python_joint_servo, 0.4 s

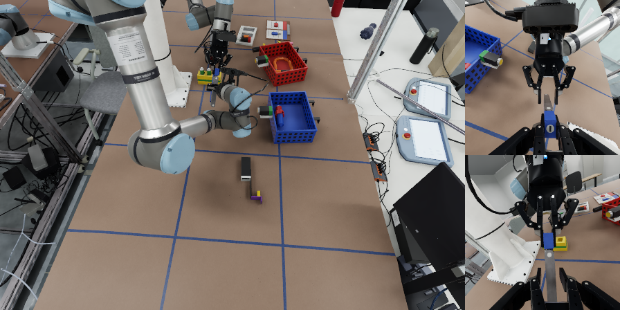R joints 34 -67 78 8 146 20, 287 -134 152, -40 77 -49, 90 25 -34, 41. L joints -21 -130 -99 -122 -116 -21, 284 -79 191, -11 -58 -81, -90 -28 32, 21. Camera 416 -1124 1014, -3 58 -82, 100 6 1
right.servo_j([0.590, -1.164, 1.363, 0.147, 2.544, 0.352])
right.gripper.move(0.041)
left.servo_j([-0.374, -2.267, -1.734, -2.122, -2.020, -0.364])
left.gripper.move(0.021)

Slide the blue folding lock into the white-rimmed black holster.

right.servo_j([0.681, -1.361, 1.492, 0.209, 2.417, 0.733])
right.gripper.move(0.042)
left.servo_j([-0.435, -2.059, -1.912, -2.145, -2.080, -0.353])
left.gripper.move(0.000)
